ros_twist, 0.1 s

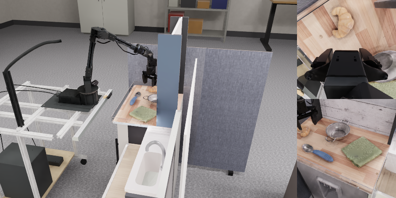R 284 155 68, 0 0 -100, 89 -46 0, 53. Camera 567 -1086 660, -20 86 -48, 97 23 0

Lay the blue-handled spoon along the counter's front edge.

twist: {linear: {x: 0.036, y: 0.056, z: -0.012}, angular: {x: 0.00, y: -0.01, z: -0.30}}
gripper: {position: 0.053}
